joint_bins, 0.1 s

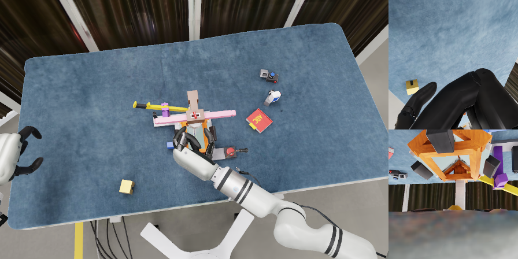R joints 2 -116 36 -105 -119 13 -131, 373 -25 159, 85 -22 -48, 23 97 -3, 45, tips -20 92 116, -35 129 136, -30 86 77, -42 86 60, -61 81 54. L joints -19 -58 0 -107 75 77 16, 370 359 180, 31 -47 -83, 91 -9 40, 45, tips 12 90 118, 34 127 143, 31 83 84, 45 84 67, 61 81 58. Camera 147 10 760, 35 -5 -93, -14 -99 0

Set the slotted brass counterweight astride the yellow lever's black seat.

128 128 127 128 128 128 128 129 128 128 128 128 128 128 128 128 128 128 128 128 128 128 128 128 128 128 128 128 128 128 129 128 128 128 128 128 128 128 128 128 128 128 128 128 128 128
